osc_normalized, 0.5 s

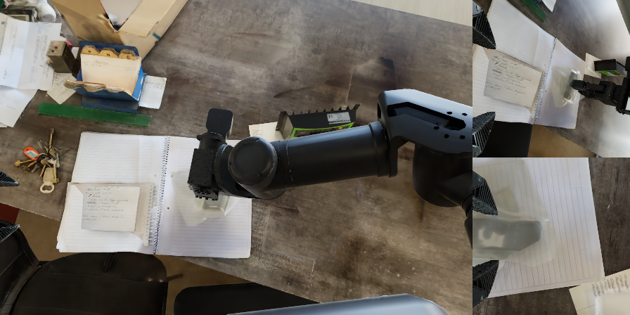R 366 72 24, 9 -2 -100, -22 -98 0, 58. L 322 441 168, 15 -75 -65, -98 -20 0, 80. Camera 158 41 800, 35 -2 -94, -6 -100 0

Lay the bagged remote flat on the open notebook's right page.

[-0.004, -0.007, 0.218, -0.002, 0.001, 0.003, -0.80, 0.000, 0.000, 0.000, 0.000, 0.000, 0.000, -0.70]
